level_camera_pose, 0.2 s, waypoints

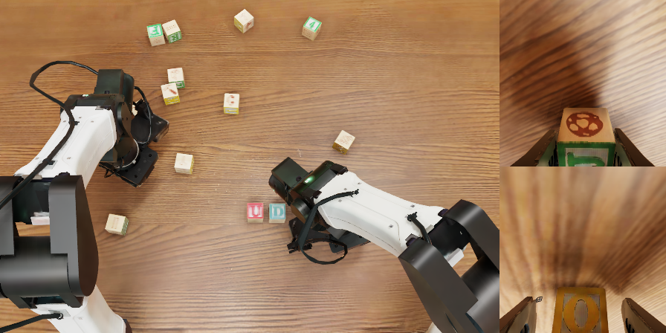R 197 872 200, 46 88 12, -28 1 96, 54. L -207 865 296, 1 100 1, 87 0 -49, 29. Camera 892, 1 94 33, 100 -1 0
R549718300546588512472501596054 L448716324501600501587500451029

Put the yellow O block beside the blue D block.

R550717300546588511474501596054 L448717324500600500587500451000
